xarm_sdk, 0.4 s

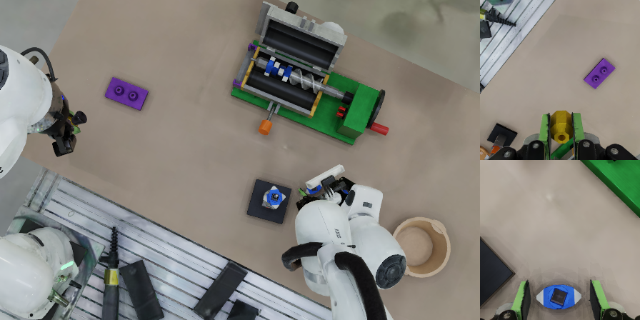R 429 -101 21, 33 48 -81, 82 -57 0, 59. L 303 356 344, 0 0 -100, 72 70 0, 23. Camera 275 16 1325, 10 5 -99, 44 -90 0
right.set_servo_cartesian([429.1, -100.8, 20.6, -179.9, -35.9, 54.9])
right.set_gripper_position(572)
left.set_servo_cartesian([302.6, 356.1, 343.6, -179.8, -0.1, 134.3])
left.set_gripper_position(220)

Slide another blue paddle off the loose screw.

right.set_servo_cartesian([425.4, -105.6, 52.0, -172.7, -35.3, 42.4])
right.set_gripper_position(568)
left.set_servo_cartesian([302.5, 355.9, 343.4, -179.8, 0.0, 134.4])
left.set_gripper_position(0)
